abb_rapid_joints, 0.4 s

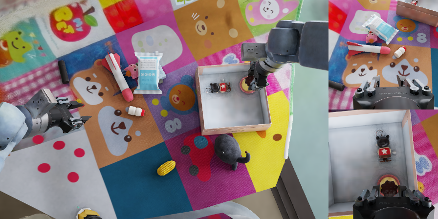R joints 57 56 -132 93 72 -19 -27, 464 -274 33, 3 10 -99, 97 -26 1, 39. L joints -44 -20 93 -104 -55 26 35, 466 213 127, 23 -48 -85, -93 -36 -4, 39. Camera 123 76 1198, 27 -7 -96, -24 -97 0
T_ROB_R: MoveAbsJ [57.1,56.3,-131.6,92.5,72.3,-18.8,-26.8], vmax, fine, tool0;
T_ROB_R: g_MoveTo 39.1;
T_ROB_L: MoveAbsJ [-43.7,-20.1,92.8,-103.7,-55.0,25.5,34.8], vmax, fine, tool0;
T_ROB_L: g_MoveTo 38.8;

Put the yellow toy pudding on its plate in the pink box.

T_ROB_R: MoveAbsJ [56.3,56.2,-130.9,92.1,72.0,-19.3,-26.8], vmax, fine, tool0;
T_ROB_R: g_MoveTo 53.5;
T_ROB_L: g_MoveTo 38.1;
